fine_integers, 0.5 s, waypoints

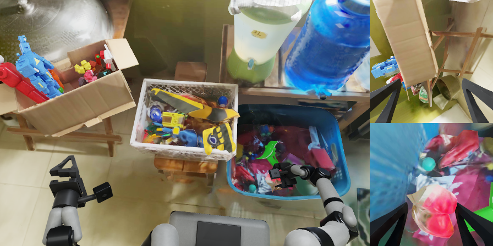R 381 -264 98, -13 47 -87, 97 25 -1, 70. L 226 439 685, 85 25 -47, -49 2 -87, 89. Camera 79 67 1388, 40 9 -91, 9 -99 -6
38149,-26365,9762,-16535,-21388,-4154,6963,22567,43882,68502,-16032,14034,-6831,8918

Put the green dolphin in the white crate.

41213,-27832,14025,-19236,-20178,-4940,7096,22586,43866,68488,-16019,14033,-6850,8904
